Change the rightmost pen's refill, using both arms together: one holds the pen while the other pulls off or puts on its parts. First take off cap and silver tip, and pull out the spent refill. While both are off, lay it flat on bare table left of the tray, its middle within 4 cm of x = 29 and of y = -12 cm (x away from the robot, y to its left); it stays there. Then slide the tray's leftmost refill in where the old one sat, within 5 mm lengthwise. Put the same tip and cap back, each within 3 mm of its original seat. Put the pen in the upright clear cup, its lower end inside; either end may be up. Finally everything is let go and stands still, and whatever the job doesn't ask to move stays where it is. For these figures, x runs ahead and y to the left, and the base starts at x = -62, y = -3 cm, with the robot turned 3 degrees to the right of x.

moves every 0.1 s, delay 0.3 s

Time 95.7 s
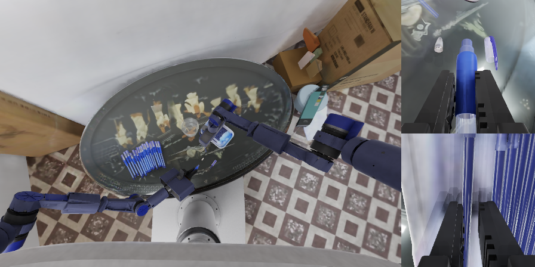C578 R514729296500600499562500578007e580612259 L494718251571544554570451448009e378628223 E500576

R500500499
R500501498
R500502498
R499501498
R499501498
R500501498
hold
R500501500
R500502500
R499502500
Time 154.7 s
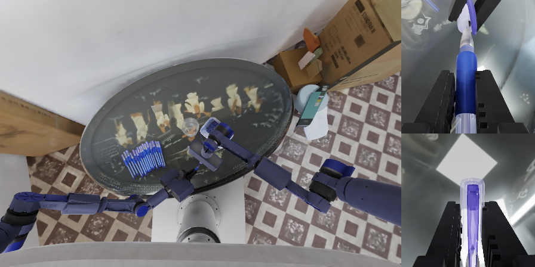C578 R502720261491599487579500439009e584627232 L494719250571545554570451448010e377628222 E500576

R499500498
R499500498501500499491
R499500498
R498499498
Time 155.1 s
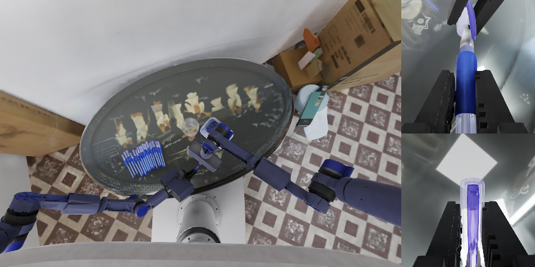C578 R502720260491599487579500439009e584627231 L494719250571545554570451448010e377628222 E500576

hold
R499500498
R499500498
R498500498501500499491
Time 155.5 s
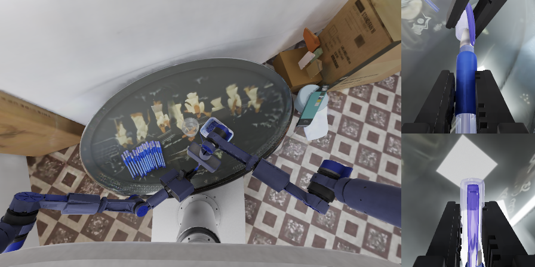C578 R501720260491599488579500439009e583627231 L494719250571545554570451448010e377628222 E500576

R498500498
hold
hold
hold
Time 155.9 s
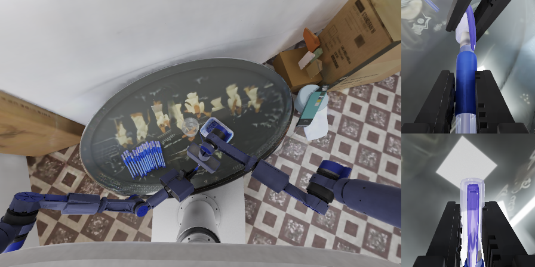C578 R500720259492599489579499439009e582627230 L494719250571545554570451448010e377628222 E500576

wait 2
R499498498505500496491
R497496496511500493491
R496497496508499495491
R498500497502499498491
R499500497
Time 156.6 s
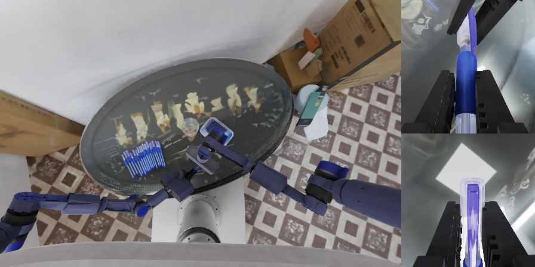C578 R500719258498600497579499439009e581627230 L494719250571545554570451448010e377628222 E500576

R499500498501500500491
R499500499
R499501498
R499501498
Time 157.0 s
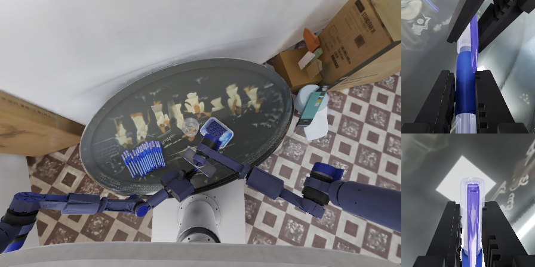C578 R499719257500600499579499439009e579627228 L494719250571545554570451448010e377628222 E500576

R499500498501500499491
R499500498
R499500498
R499500498
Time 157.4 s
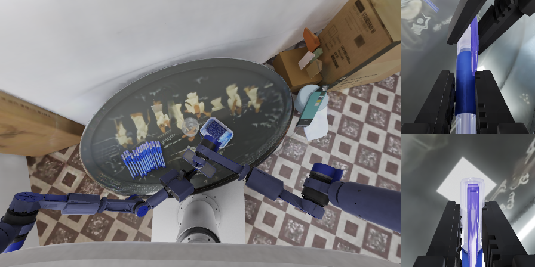C578 R499719256500600500579500439009e579627228 L494719250571545554570451448010e377628222 E500576

R500500498
hold
hold
hold
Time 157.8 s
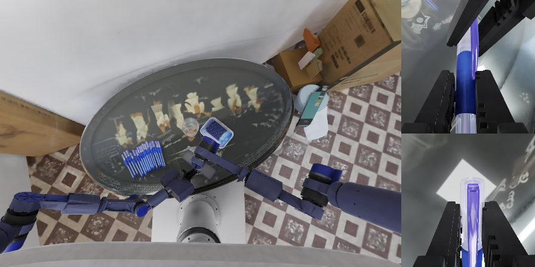C578 R499720256501600501579499439009e578627227 L494719250572545553570451448010e377628222 E500576

hold
R499500499500500500514
R500500500500500499512
R500500500500500500507
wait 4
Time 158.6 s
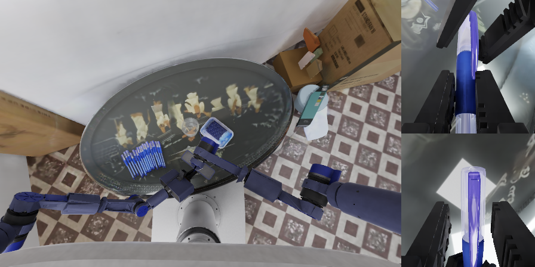C578 R498719256501600500579500439020e578627227 L494719250572545553570451448010e377628222 E500576

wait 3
R503497503
R506493507
R508491509
R508491509
R508492508
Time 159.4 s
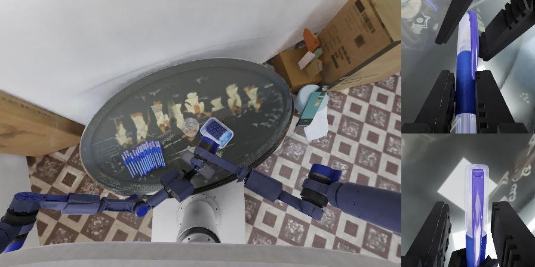C578 R499718256500600500580500439020e579627228 L494719250572545553570451448010e377628222 E500576

R507492508
R509492506
R511493504
R512494504
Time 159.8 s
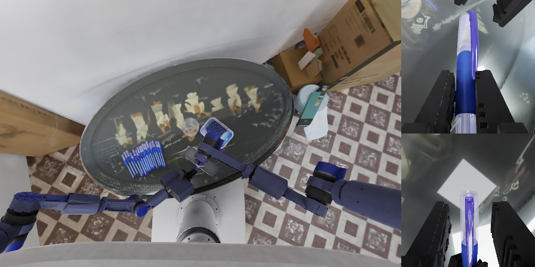C578 R502714260500600500580500439020e583627229 L494719250572545553570451448010e377628222 E500576

R512493504
R513493504
R509496502
R509496502 L499496502498499501491
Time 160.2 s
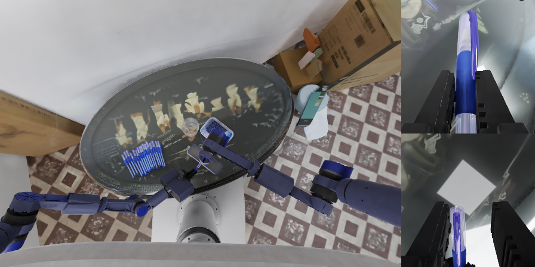C578 R506711261500600500580500439020e587628230 L494719250572545553570451448010e377628222 E500576

R511495502 L499493503496498502491
R513495502 L499492503495497502491
R513494502 L498492503495497502491
R513494503 L498491503494497502491
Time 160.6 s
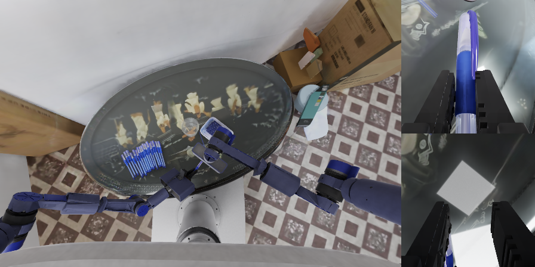C578 R511709262500600500580500439020e592628230 L495716252570546554571450450010e376628222 E500576

R511496502 L498493503495498501491
R511496501 L499494503496498501491
R512494502 L499493504496497502491
R513494503 L500491504494497502491
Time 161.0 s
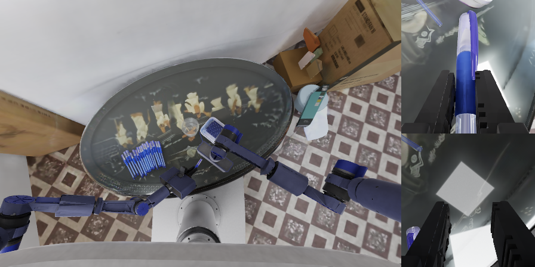C578 R516706263500600500580500439020e597628231 L494713253567552553574449456009e372627220 E500576

R513494503 L499491504494497502491
R513494502 L499491504495497501491
R511496501 L499493503496498501491
R511496502 L500494504496498502491
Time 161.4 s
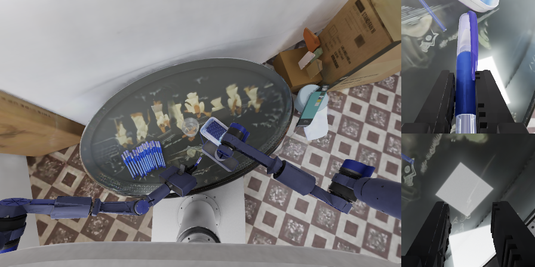C578 R521704264500600500580500439020e601628231 L494709255563558551578449463009e371627219 E500576

R512495502 L500493505495497502491
R513494502 L499492506495497502491
R513494502 L499492506495497502491
R513494503 L499492506495497501491
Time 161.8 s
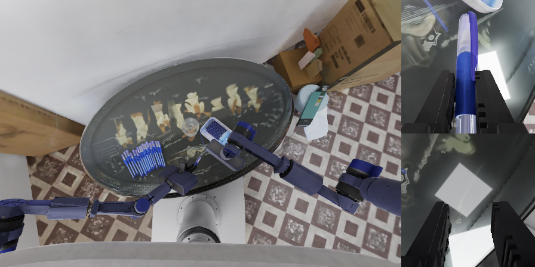C578 R525702265500600500580500439020e606628231 L494707256560563549580449469009e370626219 E500576

R511496502 L499494505496498501491
R505498501 L500493506495497502491
L501490508493496503491
L501488508492496503491
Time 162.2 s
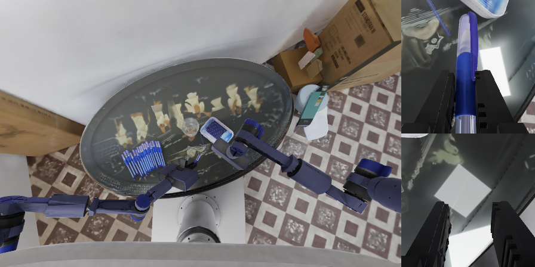C578 R530699265500600500579500439020e610627232 L494704258557568547582449475009e370626221 E500576

L501490507494497502491
L500491508494496502491
L499491510492496503491
L499490511492496504491
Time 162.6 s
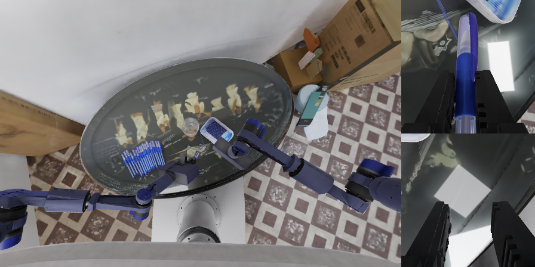C578 R531699265500600500579500439020e611627232 L493700262551575543586451484009e371626226 E500576

L500492509494497503491e507500508
L500493508495497502491e506500506
L499493509494496502491
L499492512493496503491
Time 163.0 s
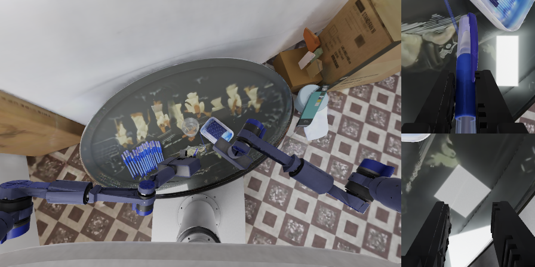C578 R531699265500600500579500439020e611627232 L492696266544581537589455494009e374625232 E500576

L499492512493496503491
L500492512493496503491
L499492512492496503491
L499492512492496503491
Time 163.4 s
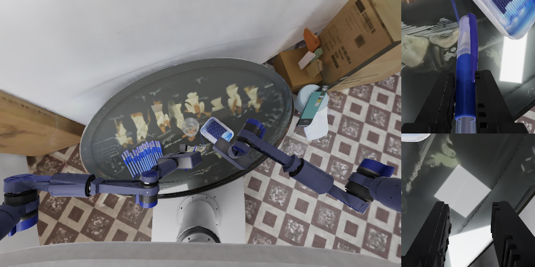C578 R531699265500600500580500439020e611627232 L492694270538587531591458504009e377625237 E500576

L500495509495497502491
L500496510495497502491
L498497512493497503491
L498496514493496503491
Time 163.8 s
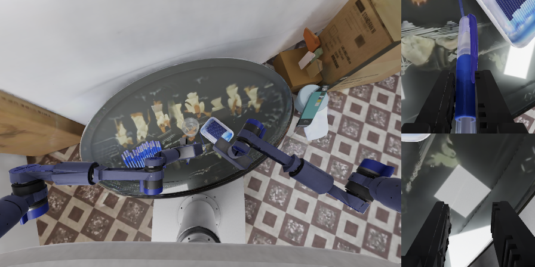C578 R531699265500600500580500439020e611627232 L491691275533592523592464514009e382623244 E500576

L498497511494496502491
L499496512494497503491
L499496513493497503491
L500495514492496503491
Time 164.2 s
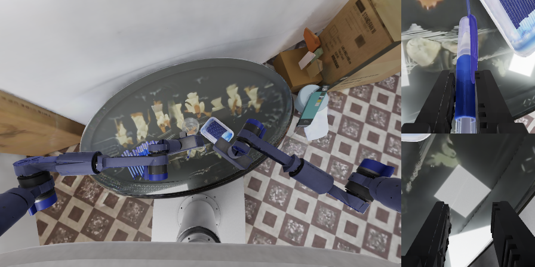C578 R531699265500600500580500439020e611627232 L491690279528594517593469521009e385622249 E500576

L499497511494496503491
L499497512494497502491
L499498512493497503491
L499497514493496503491
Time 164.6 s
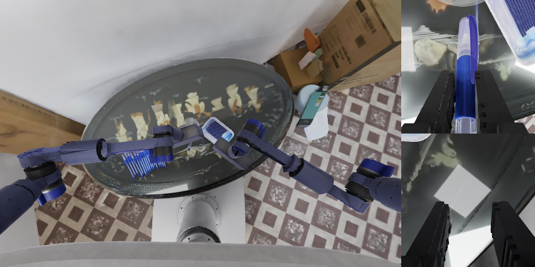C578 R531699265500600500579500439020e611627232 L490688285523597509593476529009e390620254 E500576

L500497512494496502491
L499498511495497502491
L499499510495498502491
L500499510495498502491
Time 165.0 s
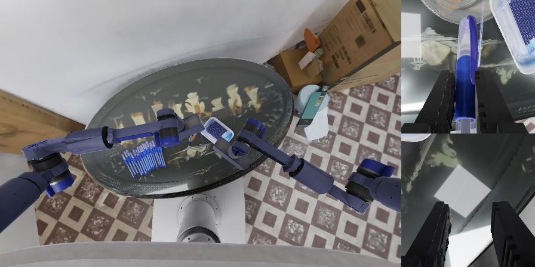C578 R531699265500600500579500439020e611627232 L489688290518598500592483536009e394617259 E500576

L500499509496498502491
L500499508496498502491
L500499507496498501491
L500499505498498501491e507500501
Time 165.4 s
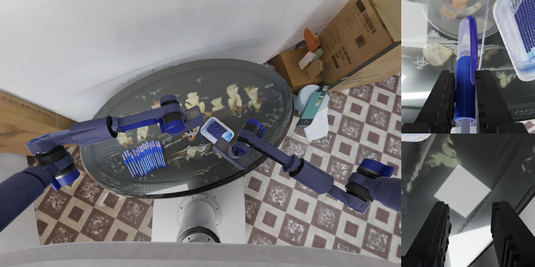C578 R531699265500600500579500439020e611627232 L489687294515599494591489540009e398615263 E500576

L499500504498499501491e507500500
L500500504497499501491
L500500504497499501491
L500499504498499501491
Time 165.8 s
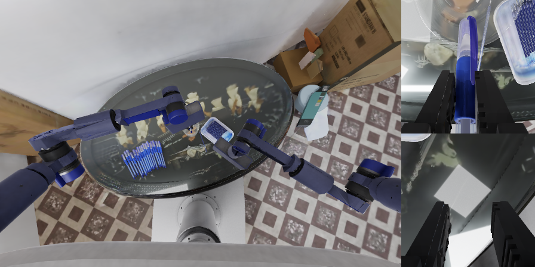C578 R531699265500600500579500439020e611627232 L489687297513599490590492542009e401614265 E500576

L500500504
L500500504498499501491
L500500503
L500499503499499500491
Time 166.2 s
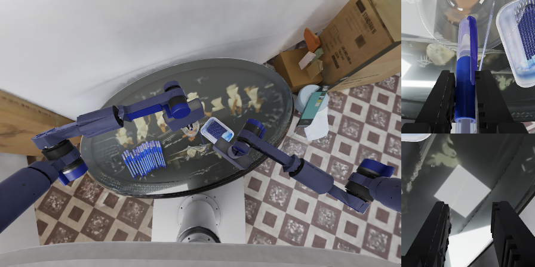C578 R531699265500600500579500439020e611627232 L488687298512598487590495544009e403613266 E500576

L500500502
L500500502499499501491
L500500502
L500500503498500500491
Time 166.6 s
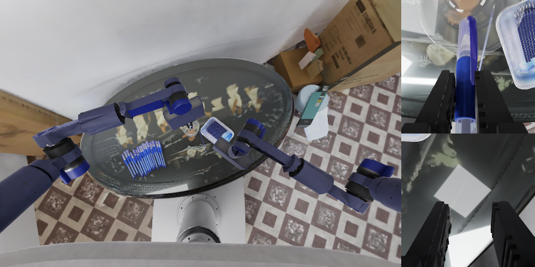C578 R531699265500600500579500439020e611627232 L488687299512598485589496546009e405612267 E500576

L500500502
L500500502499499501491
L500500502
L500500502499499500491
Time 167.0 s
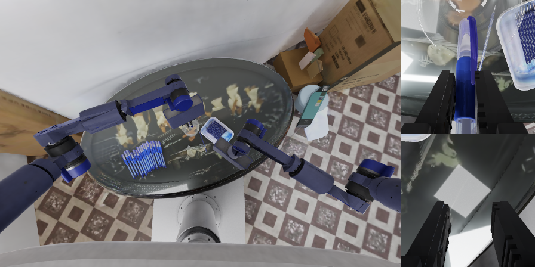C578 R531699265500600500579500439020e611627232 L488687300511598483589498546009e406611267 E500576

L500500502498499500491
L500500502
L500500502
hold
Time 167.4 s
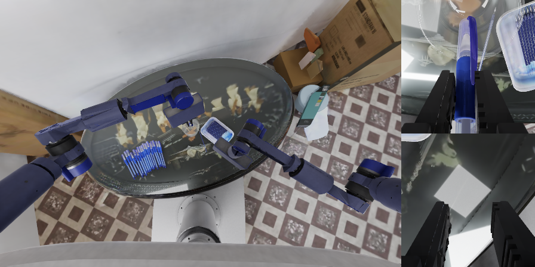C578 R531699265500600500579500439020e611627232 L488687301510598481588500548009e407610268 E500576

hold
hold
hold
L501506499
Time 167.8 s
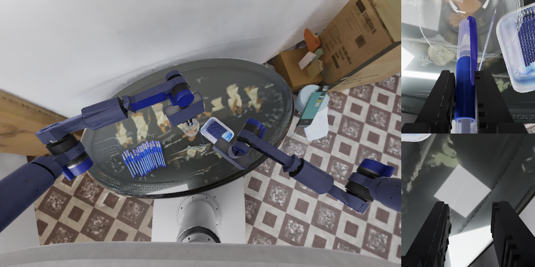C578 R531699265500600500579500439020e611627232 L488687302510598481588500548009e408610268 E500576

L501512499
L500514499
L500514499
L501514499
L501514499
L501509499
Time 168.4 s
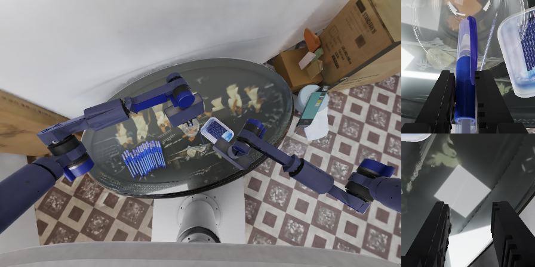C578 R531699265500600500579500439020e611627232 L488692302510598481588500548009e409611268 E500576

L501510499
L500513499
L500514499
L501513500
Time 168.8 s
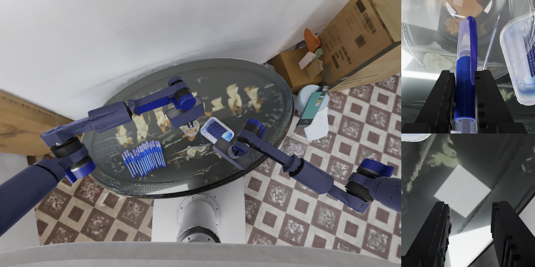C578 R531699265500600500579500439020e611627232 L488697301510598481588500548009e410611267 E500576

L501512500
L500511500
L500508499
L501507499
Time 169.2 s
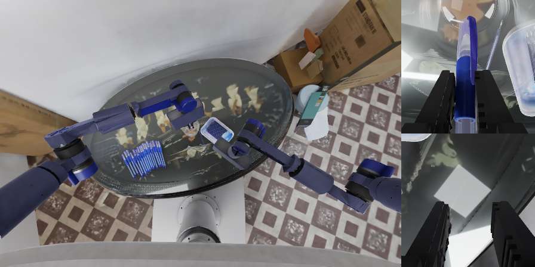C578 R531699265500600500579500439020e611627232 L489702302510598481588500548009e412612266 E500576

L501508500
L501508500
L500507499
L500506499
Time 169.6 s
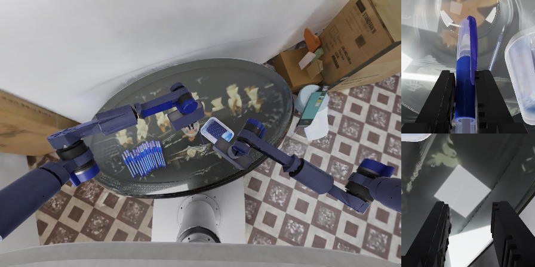C578 R531699265500600500579500439020e611627232 L489706302510598481588500548009e414612265 E500576

L500506500
L501505500
L501505499
L500504499
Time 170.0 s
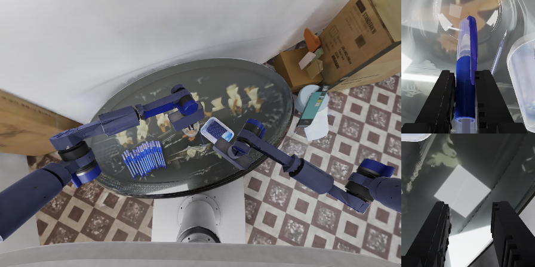C578 R531699265500600500579500439020e611627232 L489708302510598481588500548009e415612264 E500576

L500504500
L500504500
L501503500
L500503499
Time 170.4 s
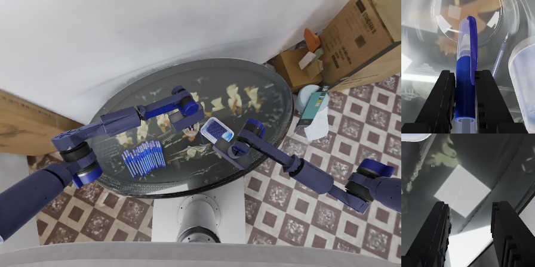C578 R531699265500600500579500439020e611627232 L489710302510598481588500548009e416612264 E500576

L500503499
hold
L501501500
L501502500
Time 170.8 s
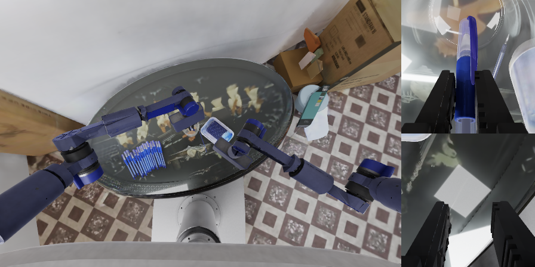C578 R531699265500600500579500439020e611627232 L489711302510598481588500548009e417612264 E500576

L500503500
L500503500
L500502500
L500502499
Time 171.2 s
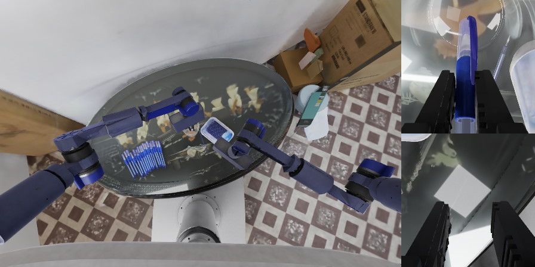C578 R531699265500600500579500439020e611627232 L489712302510598481588500548009e417612264 E500576

L500503499
L500503500
hold
L500501500500500501514
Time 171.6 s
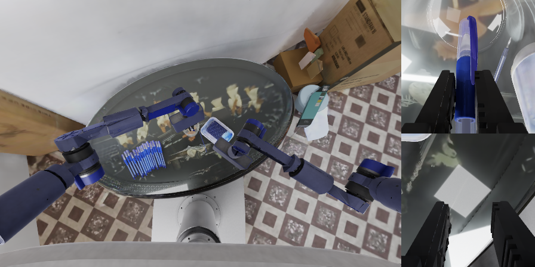C578 R531699265500600500579500439020e611627232 L489713302510598481588500548009e418612263 E500576

L500501500500500501513
L500500499500500500508
hold
hold
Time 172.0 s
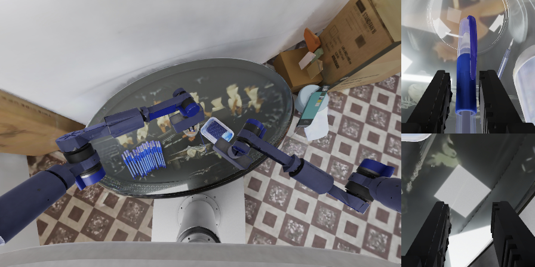C578 R531699265500600500579500439020e611627232 L489714301509598481588501547022e419612263 E500576

hold
hold
hold
hold
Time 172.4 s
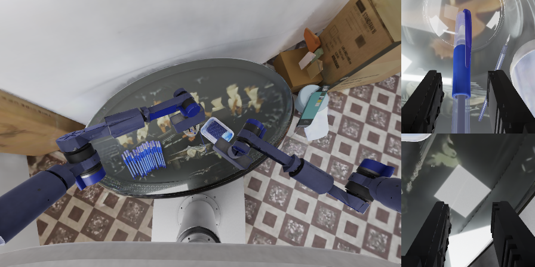C578 R531699265500600500579500439020e611627232 L490713301510598481588500547022e418612263 E500576

hold
L500494501
L499488502
L498486503
L498487503
L498487503
L498488503
L498488503
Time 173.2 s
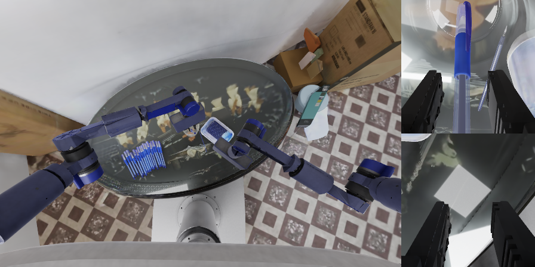C578 R531699265500600500579500439020e611627232 L490708301510598481588500547022e416612264 E500576

L499487502
L499486502
L499486502
L498486502
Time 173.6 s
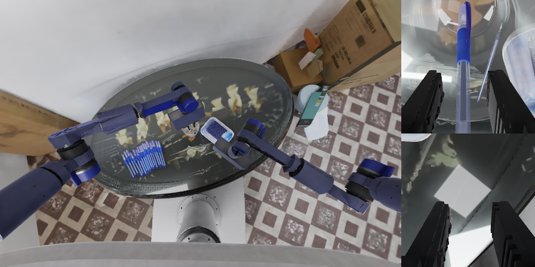C578 R531699265500600500579500439020e611627232 L489702302510598481588500547022e413611266 E500576

L499490501
L499490501
L499487502
L499486502
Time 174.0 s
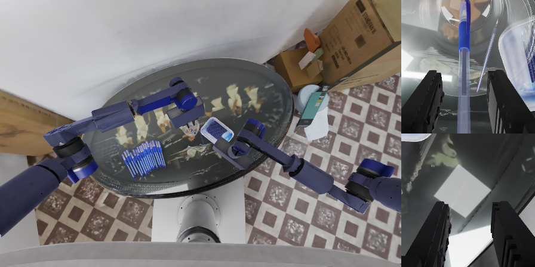C578 R531699265500600500579500439020e611627232 L489698303510598481588500547022e411611267 E500576

L499486502
L499486502
L500489501
L500495501
